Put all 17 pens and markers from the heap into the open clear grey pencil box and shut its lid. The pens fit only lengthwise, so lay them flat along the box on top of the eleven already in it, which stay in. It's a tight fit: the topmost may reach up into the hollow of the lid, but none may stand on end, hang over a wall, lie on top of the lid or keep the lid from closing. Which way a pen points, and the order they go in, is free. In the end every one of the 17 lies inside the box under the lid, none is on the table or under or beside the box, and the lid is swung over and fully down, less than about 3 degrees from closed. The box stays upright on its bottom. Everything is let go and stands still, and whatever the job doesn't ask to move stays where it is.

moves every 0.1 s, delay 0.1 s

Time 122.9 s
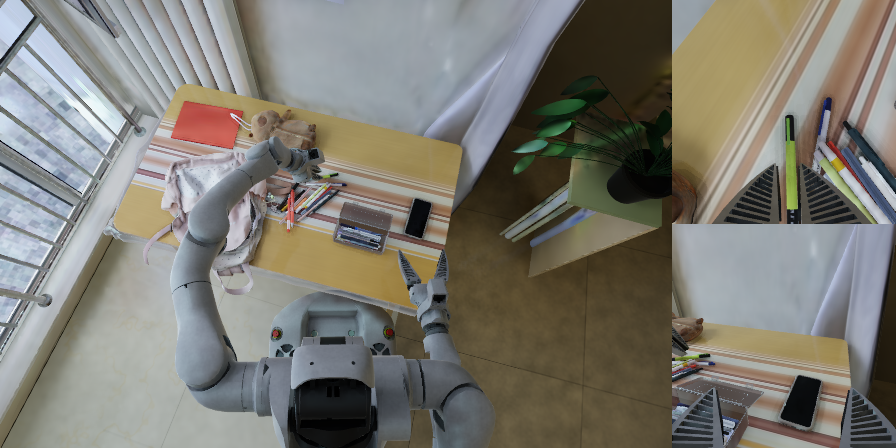C570 R568769327500537593600500500119e549716166 L489811409538589525524516404018e435689319

L500504500
L500504500
L500505500
L500506499
L500505499
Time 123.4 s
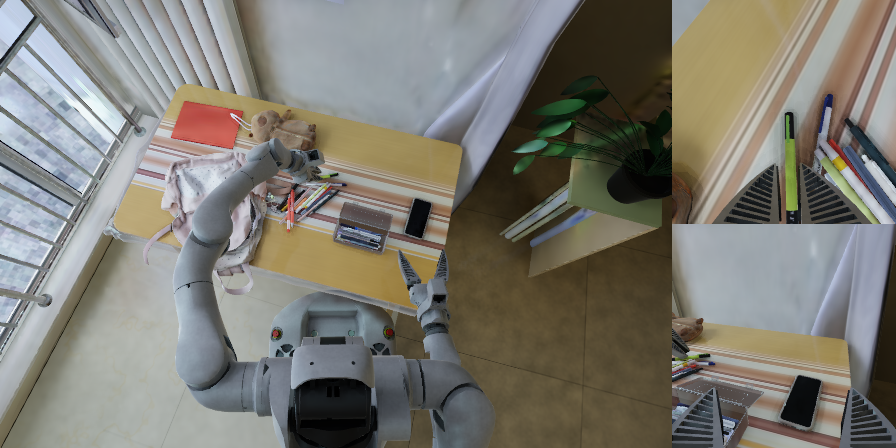C570 R568769327500537593600500500119e549716166 L489813409538589525524516404018e437691319

L500505500
L500505500
L500503500
hold
hold
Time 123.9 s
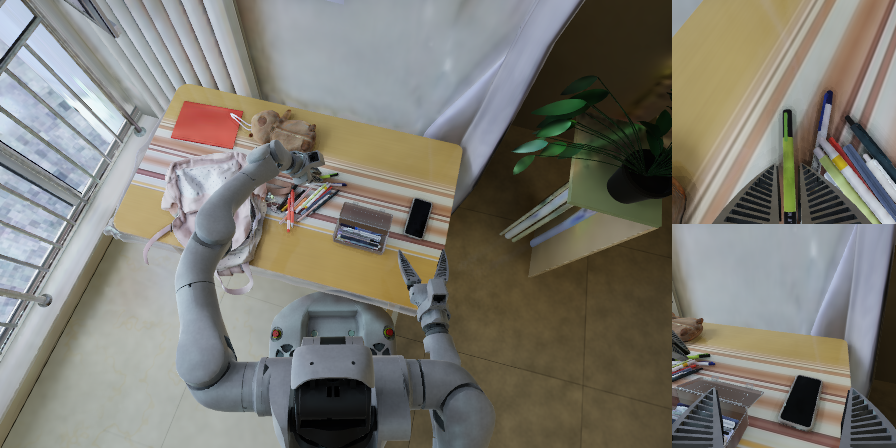C570 R568769327500537593600500500119e549716166 L489815409538589525524516404018e438692319

hold
L500500500501499500489
L500500500501499500489
hold
hold
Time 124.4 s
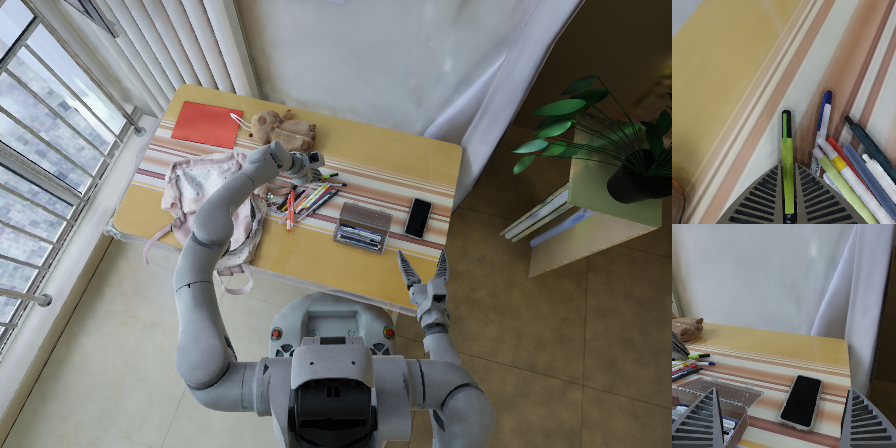C570 R568769327500537593600500500119e549716166 L489815409538589525524517404010e437692319

hold
L500495500500500500490
L501489500500500500490
L500483500500500500491
L500479500
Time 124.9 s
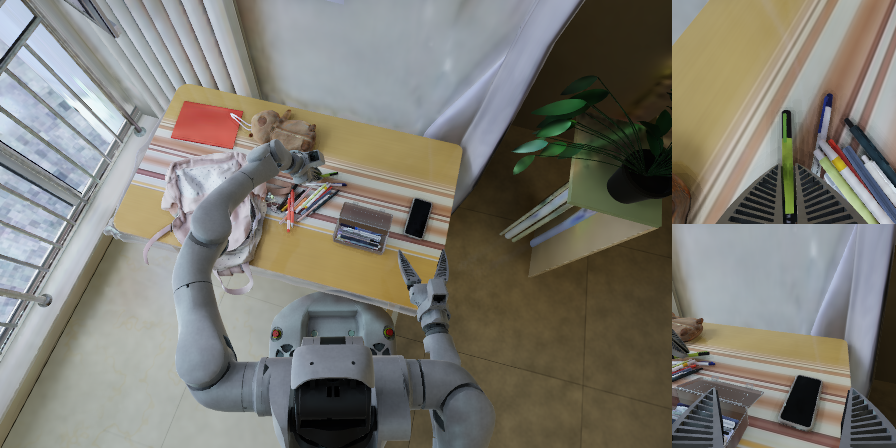C570 R568769327500537593600500500119e549716166 L490811409538589525524517404010e435689319

L499474501
L500471501
L500482501
L500493500
L501499498
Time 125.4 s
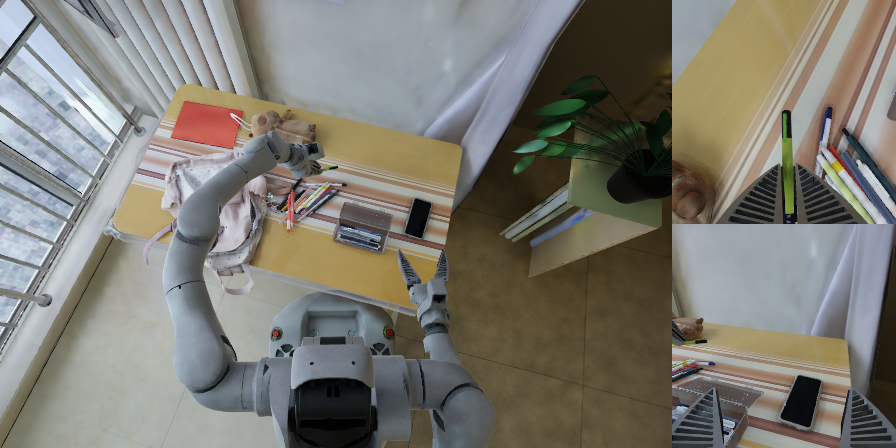C570 R568769327500537593600500500119e549716166 L489802410538589526524517405010e432683318

L501500498
L501500498
L501500498
hold
hold
hold
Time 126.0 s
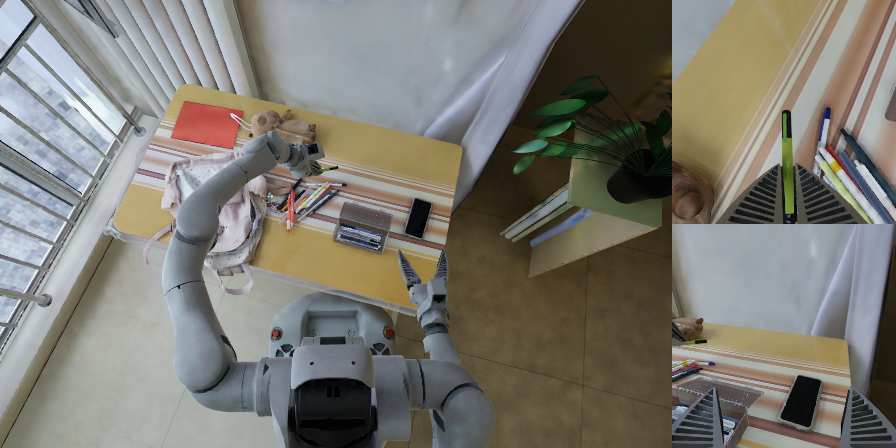C570 R568769327500537593600500500119e549716166 L489802409538589526524517405010e431683318

L508500487499503500491
L516500474498506500491
L514499477498506500491
L513499477498506500491
L516500472498508501491
L518500468497509501491
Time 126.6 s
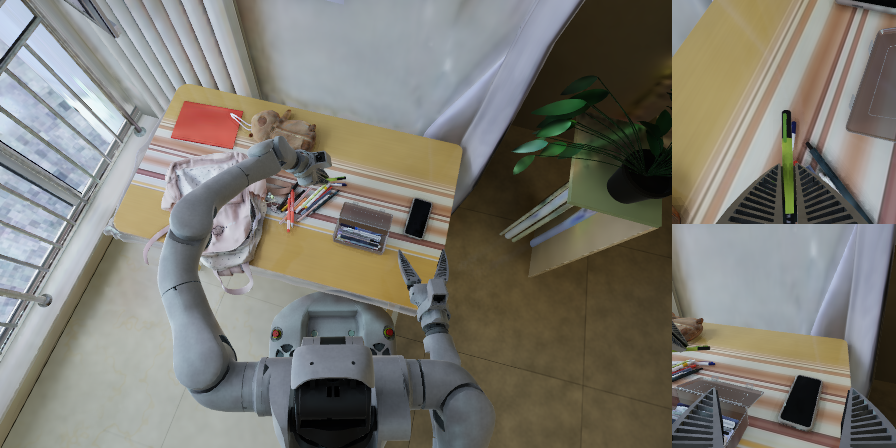C570 R568769327500537593600500500119e549716166 L497802398541589519515514402010e429681318

L511499479498507501491
L510500480499507501491
L515500474498508500491e497501499
L519500469497510500491e498502500
L511502479498506501491
